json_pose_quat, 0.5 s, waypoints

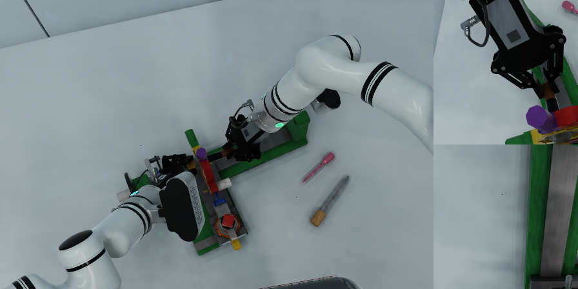R 361 -47 86, -4 44 -90, -99 -13 -2, 13. L 347 39 101, 45 -48 -75, -86 0 -52, 21. Camera 112 49 1063, 26 -7 -96, -26 -97 0
{"right": {"position": [0.361, -0.047, 0.086], "rotation": [0.154, -0.734, 0.640, 0.165], "gripper": 0.013}, "left": {"position": [0.347, 0.039, 0.101], "rotation": [0.013, -0.612, 0.707, -0.354], "gripper": 0.021}}

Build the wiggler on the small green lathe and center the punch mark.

{"right": {"position": [0.360, -0.046, 0.086], "rotation": [0.154, -0.734, 0.640, 0.166], "gripper": 0.000}, "left": {"position": [0.341, 0.037, 0.099], "rotation": [0.108, -0.548, 0.714, -0.423], "gripper": 0.000}}
